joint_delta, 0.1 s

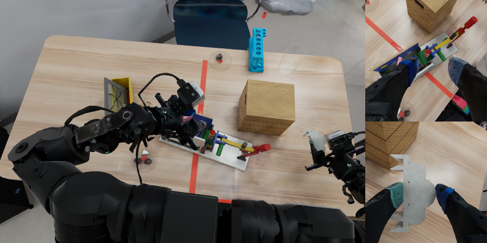R joints 11 74 -61 65 53 11 28, 295 -351 118, 79 24 -57, 43 -87 24, 38. L joints -40 -51 52 132 -65 18 58, 249 19 273, 41 -59 -69, -76 -65 10, 38. Camera -6 22 863, 38 5 -92, 13 -99 0

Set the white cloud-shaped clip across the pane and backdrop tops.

R515509508481441489579462 L380637498431480537645499
